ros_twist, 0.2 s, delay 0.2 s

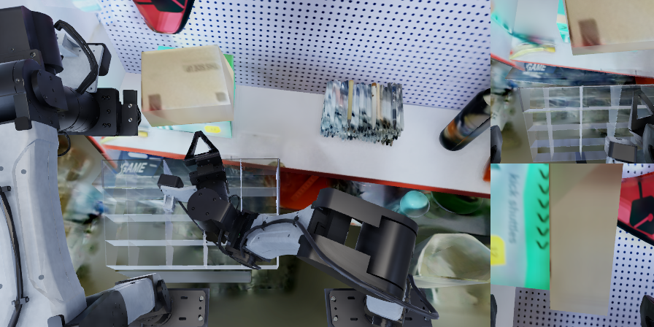R 301 132 153, 97 23 -11, 9 7 99, 95. L 280 270 320, 48 -2 -88, -2 -100 2, 95. Camera -30 34 798, 42 1 -91, 0 -100 -2

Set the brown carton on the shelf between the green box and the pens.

right_twist: {linear: {x: 0.027, y: 0.020, z: -0.001}, angular: {x: -0.01, y: 0.00, z: 0.04}}
right_gripper: {position: 0.096}
left_twist: {linear: {x: 0.000, y: 0.000, z: 0.000}, angular: {x: 0.00, y: 0.00, z: 0.00}}
left_gripper: {position: 0.096}
